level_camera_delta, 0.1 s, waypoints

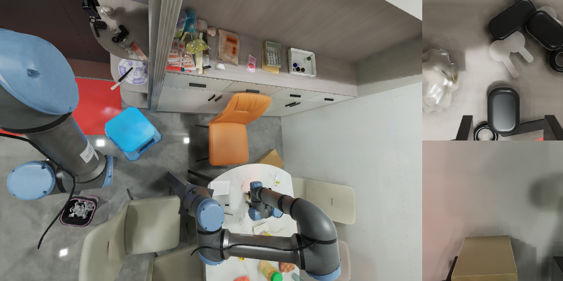R 731 1095 -350, -1 100 0, 6 0 -100, 61. L -201 754 577, 16 99 2, 13 0 -99, 50. Camera 878, 37 93 7, 93 -37 0

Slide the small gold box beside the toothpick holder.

R503500464500499500499 L500500500500500499501
